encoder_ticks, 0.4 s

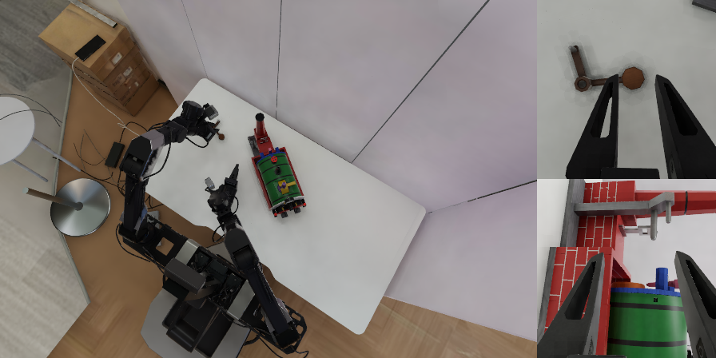R joints 60 159 -93 -54 -44 -77, 408 146 107, 95 28 -13, 14 -4 99, 47. L joints 4 130 -83 7 -15 18, 509 320 124, 58 -21 -79, -34 -94 0, 26. Camera 165 -159 1323, 22 14 -97, 53 -85 0
2730,3857,995,1428,1552,1174,47,2090,3525,1104,2129,1880,2255,26

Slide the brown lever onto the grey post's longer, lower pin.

2730,3857,995,1428,1552,1174,48,2154,3591,1064,2188,1921,2272,27
